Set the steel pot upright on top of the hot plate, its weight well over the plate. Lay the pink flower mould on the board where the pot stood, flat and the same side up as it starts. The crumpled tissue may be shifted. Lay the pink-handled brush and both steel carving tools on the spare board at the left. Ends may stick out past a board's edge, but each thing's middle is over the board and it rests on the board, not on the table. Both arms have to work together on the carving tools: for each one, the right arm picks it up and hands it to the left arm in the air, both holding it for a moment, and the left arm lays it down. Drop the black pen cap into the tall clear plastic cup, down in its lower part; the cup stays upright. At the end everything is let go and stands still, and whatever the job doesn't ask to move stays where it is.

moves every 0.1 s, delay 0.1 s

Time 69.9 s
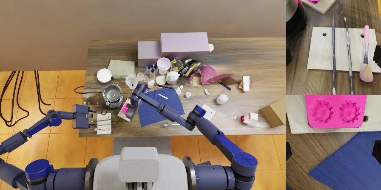C570 R485807337494600503551501586081e568757306 L422803323566574509512501401081e314735254

R500494500
hold
hold
hold
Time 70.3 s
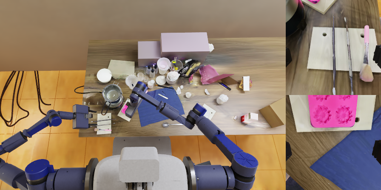C570 R485804337494600504551500586081e568755307 L422803323566574509512501401081e314735254

hold
hold
hold
hold
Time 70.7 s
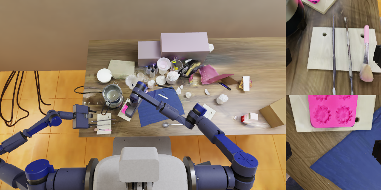C570 R485804337494600504551500586081e568755307 L422803323566574509512501401081e314735254

hold
hold
hold
hold
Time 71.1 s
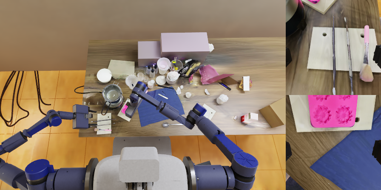C570 R485804337494600504551500586081e568755307 L422803323566574509512501401081e314735254

hold
hold
hold
hold
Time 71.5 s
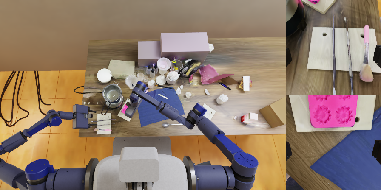C570 R485804337494600504551500586081e568755307 L422803323566574509512501401081e314735254

done
